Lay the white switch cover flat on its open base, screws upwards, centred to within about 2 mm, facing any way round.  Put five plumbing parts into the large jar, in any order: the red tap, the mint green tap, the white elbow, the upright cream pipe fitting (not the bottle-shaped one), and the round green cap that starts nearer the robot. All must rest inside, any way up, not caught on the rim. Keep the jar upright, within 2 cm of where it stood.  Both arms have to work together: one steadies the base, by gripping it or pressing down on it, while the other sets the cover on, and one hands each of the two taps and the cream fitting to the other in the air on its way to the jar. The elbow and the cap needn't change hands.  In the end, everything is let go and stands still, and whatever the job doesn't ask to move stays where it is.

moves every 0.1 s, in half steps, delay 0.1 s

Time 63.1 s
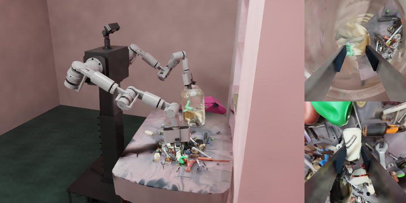C520 R541728618511599500401511502031e468626624 L578674753520597485463493408043e535634814

R500500500500500504487
R500500500500500504493
R500500500500500504493
R500494500501500504493 L501488502
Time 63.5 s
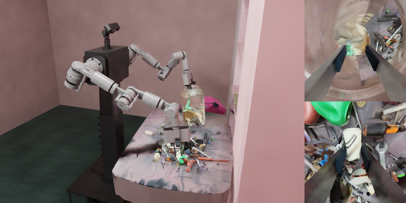C520 R541728618511599500401511502031e468626624 L578674753520597485463493408043e535633814

R501486497 L501476502
R501486497 L502472499
R502486499 L502470499
R499486498 L500470500
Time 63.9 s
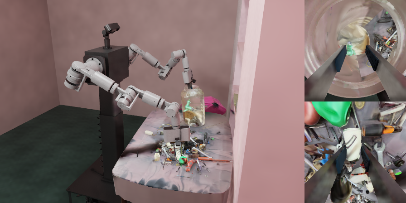C520 R541726617510600501401510502031e469624624 L579669754520597485463493407043e536631813

R499486498 L502472499
R499490498 L502480499
R500488500 L500480500
R500486500e508444469 L500476500
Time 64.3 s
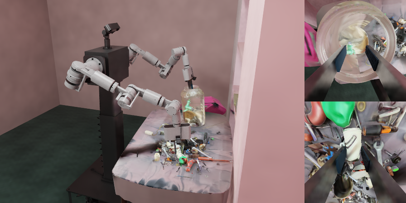C520 R542723618509600501400509502031e469622624 L579665754520597485463493407043e537628812

R500484500e510438469 L503472501
R506478498 L503470501
R502482495 L503470501
R499484498 L503472501
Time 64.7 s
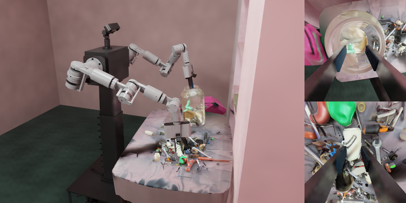C520 R541720618510600501400510501031e471613620 L579659754520597485463493407043e538624811

R502484499 L501472502500500500514e501490485
R500484500 L498472501500500500514e501492485
R500484500 L497472499499500498506
R501484497 L501472502
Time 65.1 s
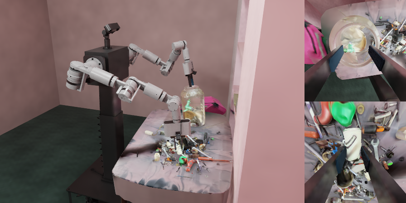C520 R541717618510600501400510501031e471609618 L579654754520597485463493407056e539621809

R499484498 L501472502
R500484500 L498472501
R502492499 L500484500
L500496500
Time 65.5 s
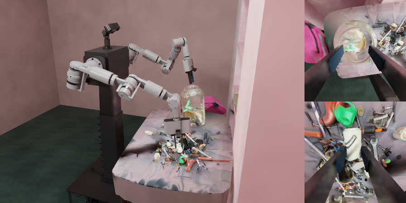C520 R542713618510600501400510501031e471606617 L579648755521597485463494407056e540618808

hold
hold
R499500498e500496500
R505498496497498499490e501500502
R512496491497494497490e500506504
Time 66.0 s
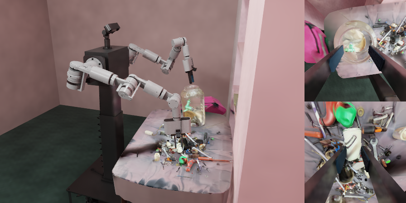C520 R542713618510600500400510501031e471606617 L579648755521597485463494407056e540617808

R517492487499490496490e500512504
R524488485499490496490e499518509
R529486485498486494490e500524511
R529484487499482492490e497522510
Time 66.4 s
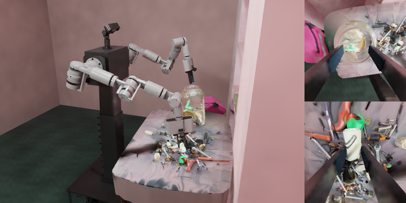C520 R546711614513599499401513494031e471609618 L579648755521597485463494407056e540617808

R537476490498478488490e495528510
R544466496497474486490e495532515
R546460502496470484490e497534520
R549454516497466482490e499534526
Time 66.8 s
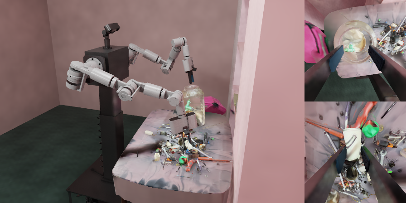C520 R555704612523597501406522475031e470615621 L579648755521597485463494407056e540617808

R544448522495462481490e496530523
R545436541494458479490e494530524
R544428554493452475490e493532522
R538420567489448472490e489538521
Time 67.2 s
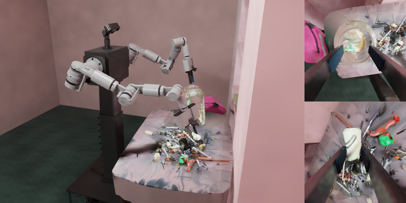C520 R566691618537593506423534446031e469623625 L579648755521597485463494407056e540617808

R530412581489444470490e489538521
R517412596488440468490e487534522
R504410607485438467490e484538521
R490410615483438466490e484534521
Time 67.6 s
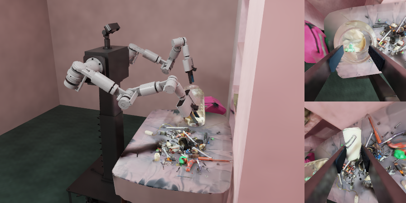C520 R571672636553583517463541417031e466631630 L579648755521597485463494407056e540617808

R475412621483438466490e484532521
R461414624482438464490e484530521
R450420622480438465490e484530519
R438426619480440465490e484526519
